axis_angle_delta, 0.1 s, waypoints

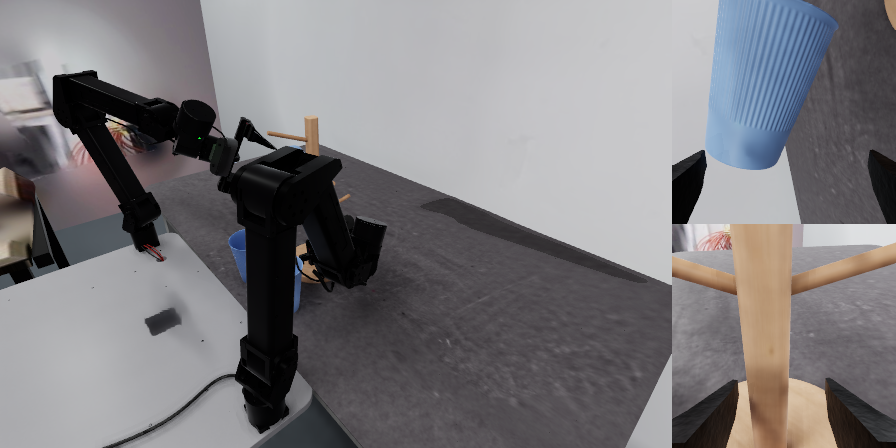R 299 -82 87, 22 95 -21, 97 -23 0, 49. L 248 66 239, 86 -26 -44, -39 20 -90, 88. Camera -140 -642 554, 56 65 -52, 76 -65 0

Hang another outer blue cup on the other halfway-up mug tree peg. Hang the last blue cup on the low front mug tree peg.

right position: -0.4 -3.6 1.0; rotation: 0.67 -0.38 0.64 1.6; gripper: 8.7
left position: -1.5 0.6 -1.0; rotation: -0.69 0.67 -0.27 10.5; gripper: 8.7
